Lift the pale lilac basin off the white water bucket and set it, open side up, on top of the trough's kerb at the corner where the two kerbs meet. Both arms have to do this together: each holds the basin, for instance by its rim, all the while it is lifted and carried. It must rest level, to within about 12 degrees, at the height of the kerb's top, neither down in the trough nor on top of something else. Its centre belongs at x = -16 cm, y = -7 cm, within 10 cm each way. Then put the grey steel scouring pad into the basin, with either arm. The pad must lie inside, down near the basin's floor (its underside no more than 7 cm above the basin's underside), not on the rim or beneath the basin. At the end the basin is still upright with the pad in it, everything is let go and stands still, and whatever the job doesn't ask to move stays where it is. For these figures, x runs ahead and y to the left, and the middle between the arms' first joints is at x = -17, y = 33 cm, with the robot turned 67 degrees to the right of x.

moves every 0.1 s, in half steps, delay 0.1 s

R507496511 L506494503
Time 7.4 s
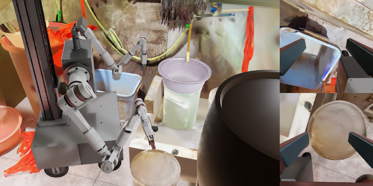C535 R524794539527596503510500400078e466790511 L511794742498600500513500401079e459780739

R519488523503500496500 L511486508
R534480547507500495500 L520472513
R546476565509500495500 L530462516501498496500
R557466586513498492500 L543448522501498494500
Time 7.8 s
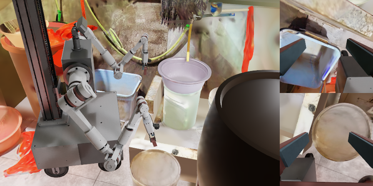C535 R527792545527596506509503400078e470789516 L514790743498600499513499401079e462777740

R567460602518500488500 L549440525501500494500
R570458610522502485500 L553436525499498492500
R569458612526502485500 L553436525499498492500
R569458612528500486500e516492563 L553436525499498492500
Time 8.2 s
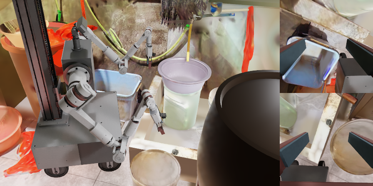C535 R541785567534592519508517402078e477787531 L524779747502600498513498401079e471767743

R570458610528500484500e509494556 L555436526499498490500
R568458612531502482500 L557438526499498490500
R566458610531502482500 L557440524499496490500
R568458610530502484500 L560444520499496490500
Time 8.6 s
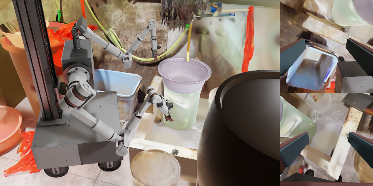C535 R556777590546581537510537408078e478786544 L537766752509600496514495401079e479755747

R566458610532502484500 L564446517499498492500
R566456610530502484500 L569454511501498492500
R564460608528502486500 L572462508501498492500
R566456610526502485500 L574472502499498494500
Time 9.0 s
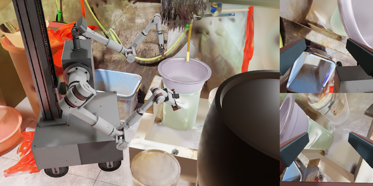C535 R570768614555564554513557419078e475786557 L552757754515599495515492401079e484743749

R566456610524502487500 L579480499499498494500
R562460607520502489500 L577486494501498494500
R562458605515502490500e529470524 L574488492501498494500
R552460592511500493500e543466510 L562494492
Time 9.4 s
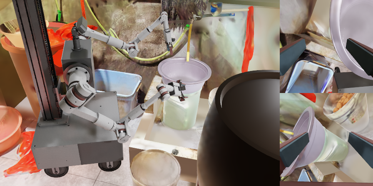C535 R584762637561550562516569429078e475782568 L569754754520598494515491402079e489733748

R546466575505498495500 L553496495
R534472549 L534496499
R520478533 L520494501
R512486516e520490489 L510494503
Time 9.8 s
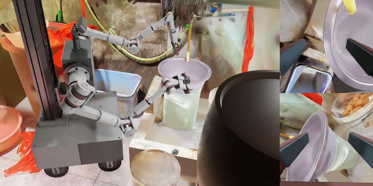C535 R592758650561547564517571432078e481777570 L579754752521598494515490402079e491725746

R505488505e515496482 L501494504
R504492501 L499496506
R504490503 L499496506
R504490503 L499496504
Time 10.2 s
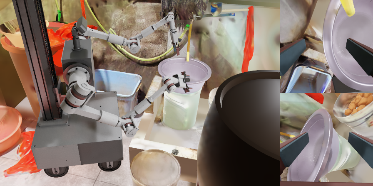C535 R592757652561547564518571432078e483776570 L580753752521598494515490402079e492723746

R504490501 L499496504
R502494500 L499498504
R500496502
hold
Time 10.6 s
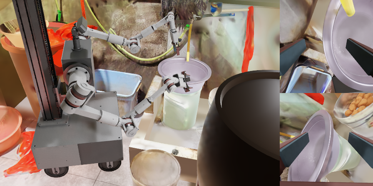C535 R592756652561546564518571432078e483775570 L580753752521598494515491402079e492723746

hold
R509504505 L504508499
R516510512 L508516497
R531520526498502500500 L510534497
R541528538e525480497 L515548496
R535524537500500500475e525482491 L513546496500500500474
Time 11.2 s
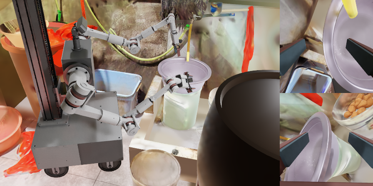C535 R598759656562546563517571432078e485773570 L582757752522597494516491402079e491725746

R530520528500500500475 L508538497500502500474
R523516521500500500482 L504528499500502500482
R516512516 L502520498
R507506509500500500460 L502510498500500502460
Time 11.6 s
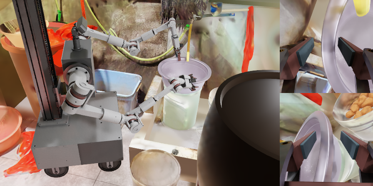C535 R605764661563546563517571431052e489770570 L584765751522597494515491402051e491728745

R500502502500500500460e507498491 L500502500500500502460
R500498500500500500460e507498491 L500500500500500500460
R500500500498500500478 L500502500500498500470
R500500500500500500484 L500500500498496500470
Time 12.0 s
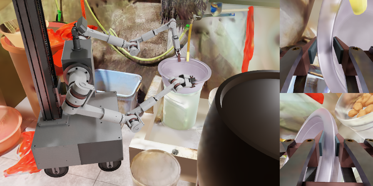C535 R604764663562546564519571432017e490769570 L584765750521598494512491401031e491728744

R500498500500500500485 L500500500498496500470
R500500500500500500485
R500492502500500500490 L500498502
R500484502496500499490 L499494504496496499490
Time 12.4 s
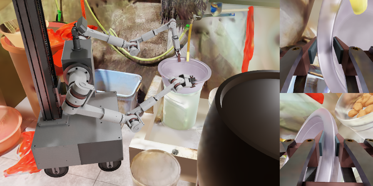C535 R604763663562546564519570431017e490769570 L584766750521598493512491401031e491728745

R501472504494500501490 L500492502492498499490
R501464506492500501490 L499494504490498501490
R501466504492500499490 L499496504492498501490
R502474502494500499490 L500498502494498501490
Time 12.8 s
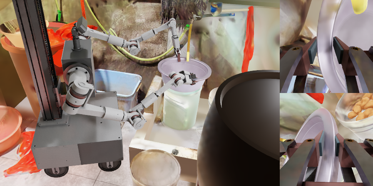C535 R604759664561550561519566427017e493765571 L584765750521597488512485402031e491727746

R502486502e513486494
R500494502e509494491
hold
hold
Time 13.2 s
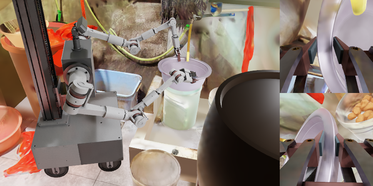C535 R604757664561551560519565426017e496762571 L584765750520597486512483402031e491726746

hold
R502488500496500501490 L500502498494498499490
R502476500492500501490 L501506494490498501490
R499456492482502502490 L504518484482502502490
R498444486473504502490 L506528471471502502490
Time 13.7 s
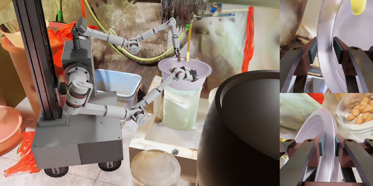C535 R605753663561555557518560422017e498758572 L584766748520596481512478403031e491726746

R490438470476506501490 L503526452471504502490
R480442455478508499490 L502518438476506499490
R473454444486508496490 L497504433484506498490
R470462441495506495490 L493492434492506497490
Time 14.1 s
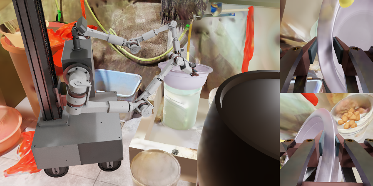C535 R601741656563564543514545412017e504748573 L584770738519591463508461408031e491727745

R464472439497506495490 L484486437497506495490
R460474438499504494490 L476480436499504496490e493544481
R445476428503504494490e482544481 L461472428501502496490e490552472
R433474416505504495490e478546481 L446466424503502496490
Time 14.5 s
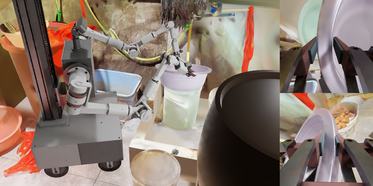C535 R593735642567562540512544411017e503753568 L580765724520590461503459409031e490735739

R423480415506500497490 L432460418503500494490
R421482413506498497490 L422466417505498497490
R421494413506498497490 L416472418506498497490
R419508414508498499490e466552471 L410480419508498497490
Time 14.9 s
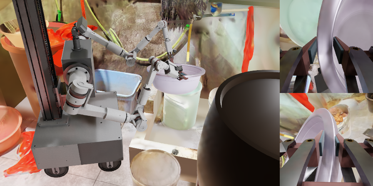C535 R576730623569558543513548413017e498763561 L564757707523591465501463407031e487747728

R424536417508496499490e448570467 L412504421508496499490e475550458
R432560420510494501490 L414524422508494501490e470554470
R443586426510494503490 L420548433510494503490
R453598433508494503490 L430564438508494503490
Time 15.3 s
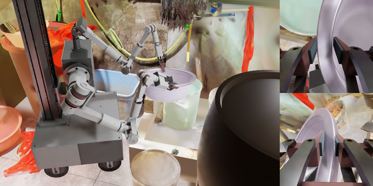C535 R560738606567555549517554417016e487777552 L546759691524593472505470405031e481758718

R456610439507494505490 L435574443508494503490
R459614442508494503490 L437580445508494503490e449564501
R459618446508494503490 L435584447508492501490e446564515
R459620448508494503490 L434586451510492499490
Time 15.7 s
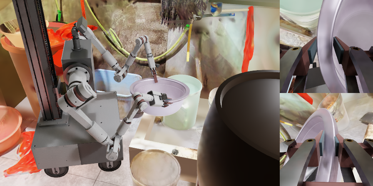C535 R551759594564551557521559422016e461794539 L532774679525595480511477403032e471771713

R458620450508494503490 L436588449508494499490
R458622452508494503490 L438590449506494501490
R463622459508494503490 L445596456506494501490e440550522
R468624465506494503490 L453598463506494501490e443544531
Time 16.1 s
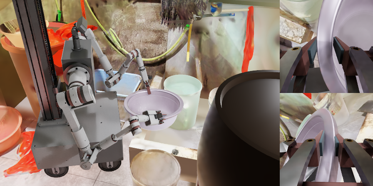C535 R544782584562547563526563427016e430802530 L520793668527596488516483403032e458784713

R477608477504496503490 L465590479
R484586486 L478578487502498500490
R489562492 L485558494
R494542497 L490542499
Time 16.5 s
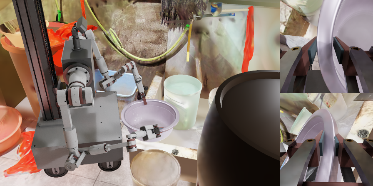C535 R540802579560546566528565429016e412802527 L514811663527596491519485403032e447791718

R498528500 L496528501
R498520500 L498520502
R498508500 L500510502
R500502500
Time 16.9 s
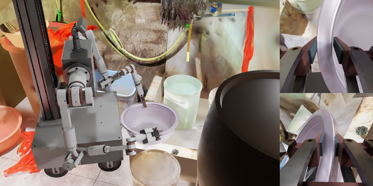C535 R540807579560545566528565429016e409802528 L513816663528596491519485403032e444793720

hold
hold
R500500500502500500540 L500500500500500500540
R498500498502500500540 L500500500500500500540
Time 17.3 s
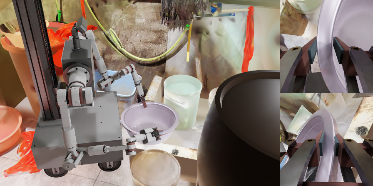C535 R540807579560545566527566430018e409802528 L513816663528596491522484404034e444793720

R498500498500498500540 L500500500502508500540
R500500500500498500526 L500498500502506500522
R495492491500500498511 L500486502502502500508
R490486485 L500476500
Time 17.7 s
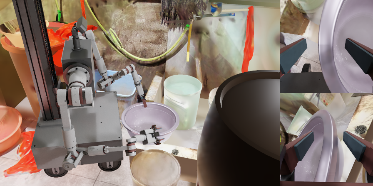C535 R540807578561545565526566430063e410802528 L513816664527596492522486403076e445793719

R509480477500512514500 L507452509500504502500
R530472472500522526500 L509432521501506506500
R545474480501532534500 L519430539505504511500
R552484489501540540500 L525436554506504513500
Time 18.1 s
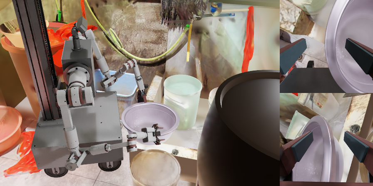C535 R543804572561554558506569428065e417802529 L514806669523597493521488403077e452789718

R549494493500540542500 L530450563504506513500
R543500498502540545500 L530464565503506510500
R538506499502540543500 L524478550501502506500
R534512501502540543500 L516490532e520482533
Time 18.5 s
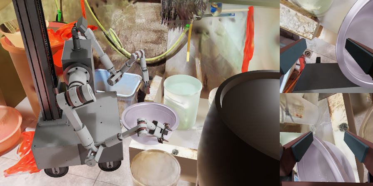C535 R551806569554575539460563434065e441801538 L519796680514599494518492402077e462781720

R528520500502540545500 L508494515e514488528
R526518500502540545500 L503498506
R520524501502540545500
R522524501502540545500
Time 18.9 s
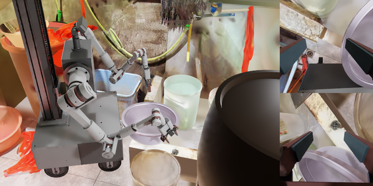C535 R557811568534590525422542454065e462794549 L521796685513599495519493402077e464779724

R522526501502540545500
R522530505502540545500
R524532505504540547500 Le509492511
R528536504504540547500 Le508492513
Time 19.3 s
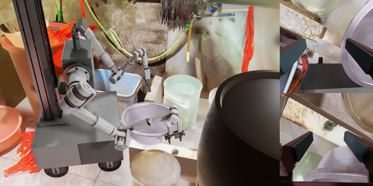C535 R561819569508598519402511484065e479783555 L521795684513599495518492402077e464779724

R523542507503532539500
R519546509502526531500
R509540511502514516500
R499528508
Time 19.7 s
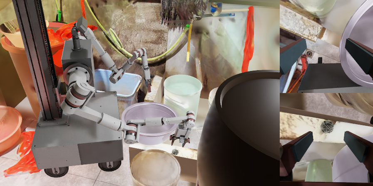C535 R565829571486597520401484507065e491772556 L521795684513599494518492402077e464779725

R497514504
hold
hold
hold
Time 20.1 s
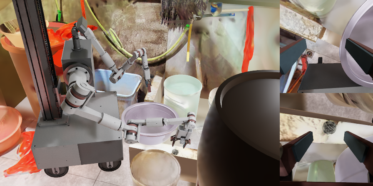C535 R566830571486597520402484508065e492772555 L521795684513599495518492402077e464778725

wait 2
R496510501
R494520503502498502500
R489538507
R489552509
R489548507
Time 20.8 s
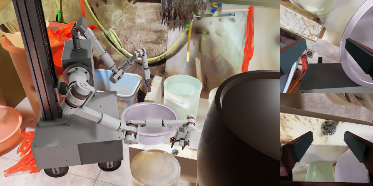C535 R564836572485597521402483507065e491773555 L521795684513599495518492402077e464778726

R489536507
R493526505
R495520503
R498510502500498500460
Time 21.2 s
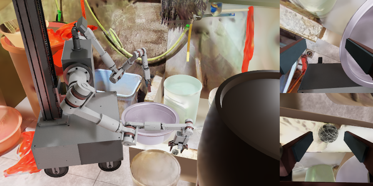C535 R563844572485597521402483508065e488775555 L521795684513599495518492402077e464778726

R498502502500498500460
R500500500500500500460
R500500500500500500465
R500500500500500500470
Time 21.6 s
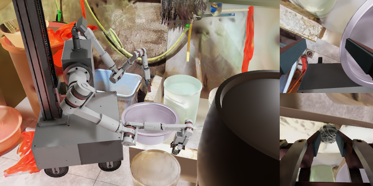C535 R562844573485597521402483507031e488776555 L521795684513599495518492402077e464778726

R500500500500500500470
R500500500500500500470
R502492500
R504484501
R508472501
R510462503
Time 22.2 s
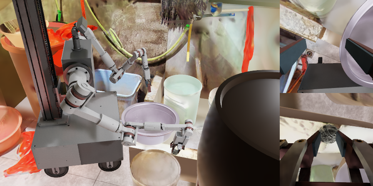C535 R562843573484596521402482507031e488775555 L521795684513599495518492402077e464778726

R512468502
R508478501
R504490501
hold
